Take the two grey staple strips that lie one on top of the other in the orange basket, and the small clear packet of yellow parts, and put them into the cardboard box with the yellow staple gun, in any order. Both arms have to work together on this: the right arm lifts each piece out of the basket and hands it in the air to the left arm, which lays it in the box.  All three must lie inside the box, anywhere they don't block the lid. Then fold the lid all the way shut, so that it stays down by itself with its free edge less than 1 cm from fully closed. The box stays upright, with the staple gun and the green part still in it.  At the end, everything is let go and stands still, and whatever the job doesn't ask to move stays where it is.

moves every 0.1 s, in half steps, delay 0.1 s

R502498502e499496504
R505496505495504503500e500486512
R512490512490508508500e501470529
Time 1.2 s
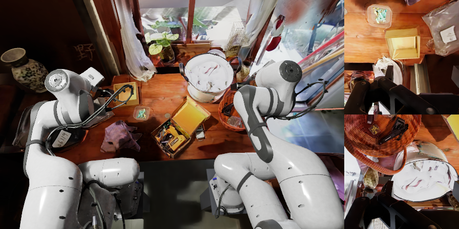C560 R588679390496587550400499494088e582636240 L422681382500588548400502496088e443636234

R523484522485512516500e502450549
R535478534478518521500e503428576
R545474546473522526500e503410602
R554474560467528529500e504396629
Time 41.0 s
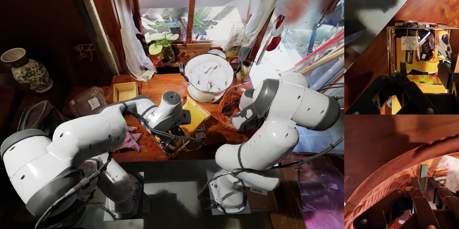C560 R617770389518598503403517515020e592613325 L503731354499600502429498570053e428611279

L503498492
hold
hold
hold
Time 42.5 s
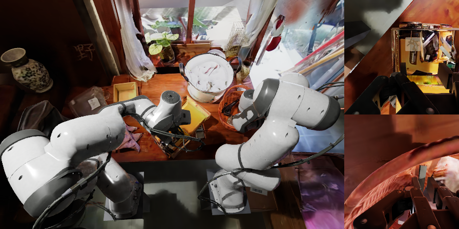C560 R616770389518598504403517516020e592614326 L504730352500600500430501571053e427611279

R504516501
R504514503
R502512502
R501508504
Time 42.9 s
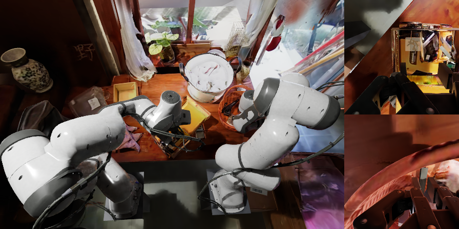C560 R617772389518598503403517515020e593614327 L504730352500600500430501571053e427611279

R501502504
R501498506
R501494504
R502494502
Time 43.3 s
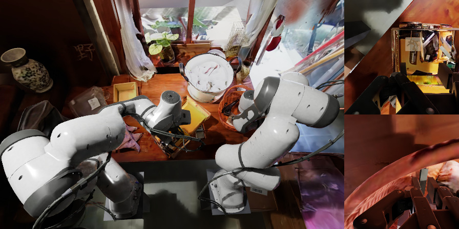C560 R617773389518598503403517515020e594615329 L504730352500600500430501571053e427611279

R502494500
R500496500
R500496500
R500496498
R500496498
R500496498
R500496498
R500496498
R500496498
R500496498
R500496498
hold
R501498496
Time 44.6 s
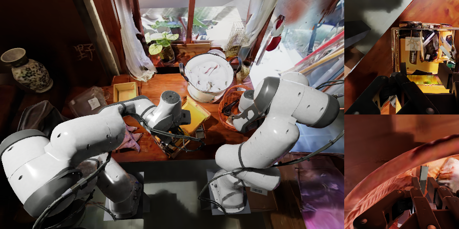C560 R617772390518598503403517515020e594615328 L504730352501600500430501571053e427611279

R499498496
R499498496498500500480
R499498496498500500480
R499498496498500500483
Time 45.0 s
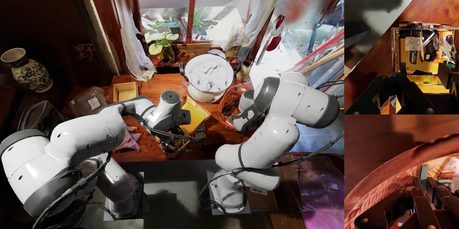C560 R617772390518598504403517515009e594615328 L504730353501600500430501571053e427611279

R499500496498500500491
R499500496498500500491
R500500498498500500491
hold
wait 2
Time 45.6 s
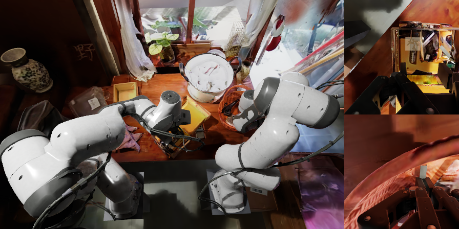C560 R617772390518598503403518515008e593614328 L504730353501600500430501571053e427611279

hold
hold
hold
hold
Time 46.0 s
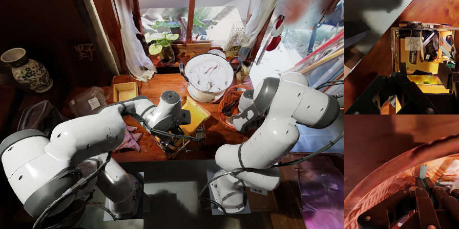C560 R617772389518598503403518516008e593614328 L504730353501600500430501571053e427611279

hold
R500500500
R500496500
R500492500505500495491
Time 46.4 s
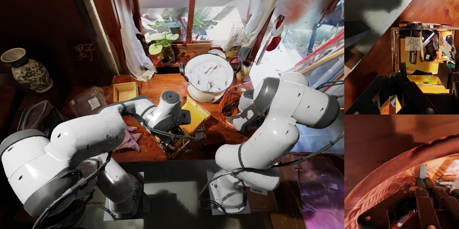C560 R617772389518598503403518515008e593614328 L504730353501600500430500571053e427611279

R500486500510500492491
R500478500515500482491
R498472502522502477491
R496464501527504474491
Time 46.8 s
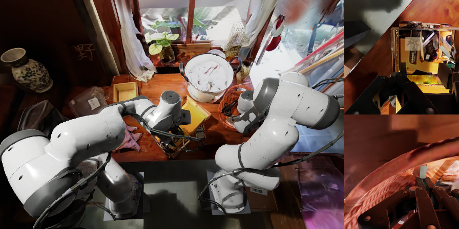C560 R617770389525597507404524514008e592614326 L504730353501600500430500571053e427611279

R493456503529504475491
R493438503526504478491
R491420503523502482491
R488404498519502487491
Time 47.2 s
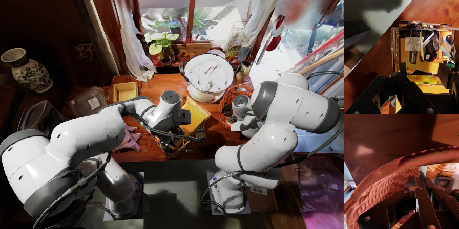C560 R616764390536592516407533518008e588611319 L504730353501600500430500571053e427611279

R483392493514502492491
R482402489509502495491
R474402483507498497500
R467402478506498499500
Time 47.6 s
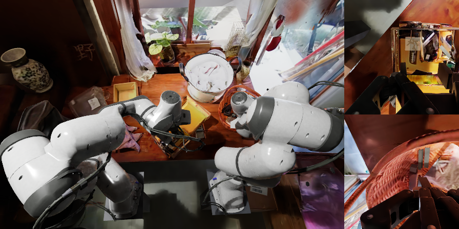C560 R615752390539590519409535521000e581609305 L504730353501600500430500571053e427611279

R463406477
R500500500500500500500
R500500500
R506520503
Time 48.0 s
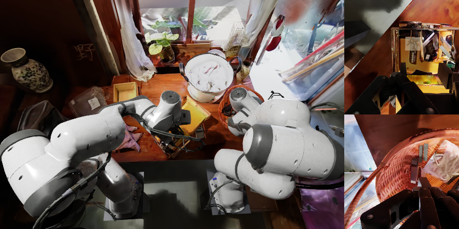C560 R612742387541589519410537521000e577609289 L504730353501600500430500571053e427611279

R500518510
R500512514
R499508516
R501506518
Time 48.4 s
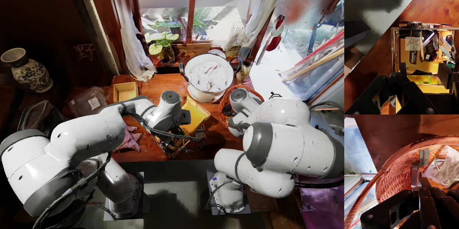C560 R612744386541590517409537521000e577609290 L504730353501600500430500571053e427611279

R501504518
R501504518
R501504516
R502502513
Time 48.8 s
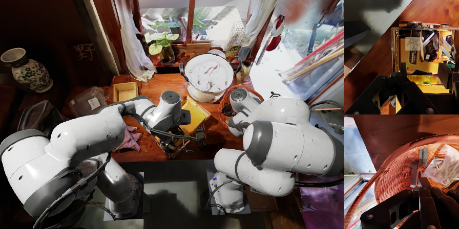C560 R612744387540590518409536521000e577609291 L504730353501600500430500571053e427611279

R501502508
hold
hold
hold
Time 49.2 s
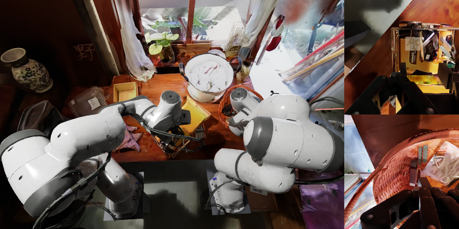C560 R612745388540590518409536521000e578609293 L504730353501600500430500571053e427611279

hold
hold
R500504498500500500514
R502512500500498500508
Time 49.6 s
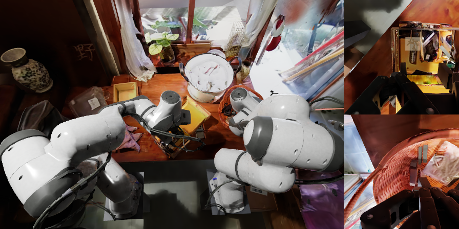C560 R612745388540590518409536521002e578609294 L504730353501600500430500571053e427611279

R504532501502496500505
R504550503
R505572505499494504500
R502588511499492504500
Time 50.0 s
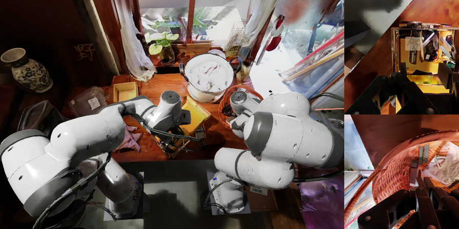C560 R613749388540589521409536520008e580609300 L504730353501600500430500571053e427611279

R504592515499492506500
R503590517497494508500
R501572518496496510500
R501560520494498511500
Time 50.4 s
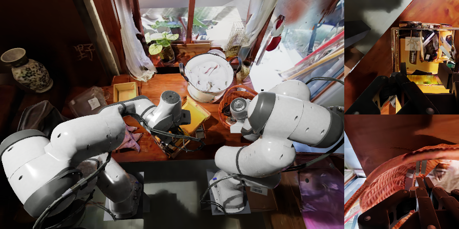C560 R614761388537590523407534516008e585610314 L504730353501600500430500571053e427611279

R501548518494500513500
R504538515492500511500
R504532511489502514500
R505528507487502516500
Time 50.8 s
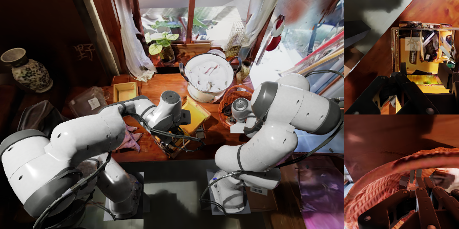C560 R614767390532593520406529516008e590612323 L504730353501600500430500571053e427611279

R505522505485502518500
R508520503482502519500
R506520501480502523500
R504516499480502523500
